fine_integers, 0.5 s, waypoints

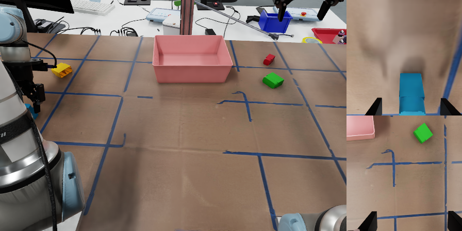R 474 -272 359, 7 -9 -99, -3 -100 9, 88. L 410 546 39, -47 2 -88, -4 -100 0, 75. Camera -73 11 588, 67 3 -74, 6 -100 1
47407,-27233,35899,30521,-462,1084,8759,40958,54613,3854,-30398,597,7638,7479

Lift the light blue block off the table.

47408,-27234,35900,30521,-462,1085,8760,41186,54641,2355,-30394,590,7640,1407
